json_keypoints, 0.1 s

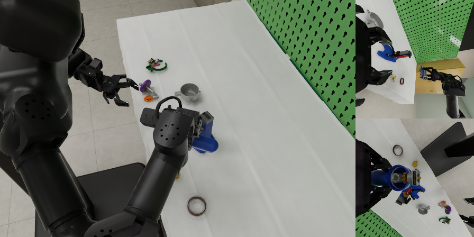R 404 -159 262, 23 28 -93, 48 80 36, 44. L 251 123 208, 79 -60 -15, -62 -77 -17, 75. Camera 242 -662 1050, 14 60 -79, 97 -23 0
{"right": {"points": [376.6, -192.6, 373.7, 388.3, -184.8, 250.3, 419.1, -133.6, 273.0]}, "left": {"points": [156.4, 195.1, 226.3, 221.1, 86.5, 200.4, 280.1, 159.5, 216.3]}}

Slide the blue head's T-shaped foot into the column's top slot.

{"right": {"points": [376.7, -192.5, 373.6, 391.3, -179.9, 252.4, 416.3, -138.5, 270.7]}, "left": {"points": [158.3, 169.4, 236.8, 224.7, 60.7, 214.3, 282.9, 135.3, 231.9]}}
